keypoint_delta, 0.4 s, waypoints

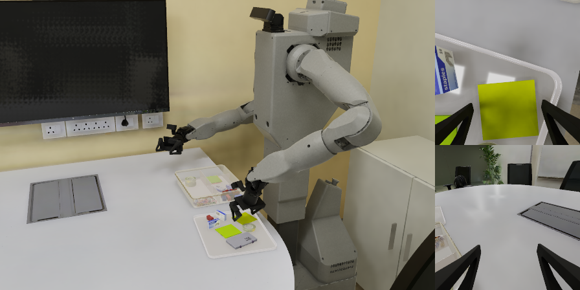R -255 742 1948, -42 9 -90, -91 1 42, 74. L 105 869 1554, -21 92 32, 84 0 55, 90. Camera 888, 0 34 94, 100 0 0

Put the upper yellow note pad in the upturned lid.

R498498499506499498497499501 L491428500497501500497499500
